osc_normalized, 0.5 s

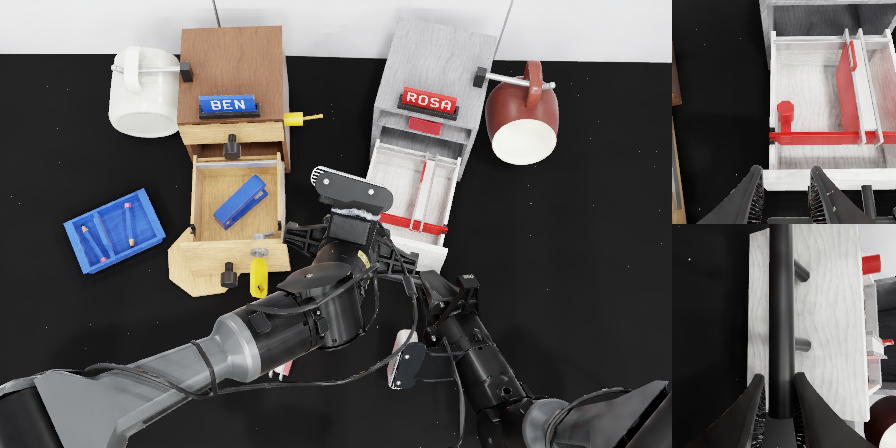R 302 -133 51, 86 30 -40, 46 -13 88, 13. L 348 -47 130, 66 -18 -73, -27 -96 -1, 24. Camera 22 -14 884, 40 -1 -92, -2 -100 0

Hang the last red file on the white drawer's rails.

[0.000, 0.000, 0.000, 0.000, 0.000, 0.000, 1.00, -0.222, 0.242, -0.037, 0.014, 0.021, -0.019, 0.41]
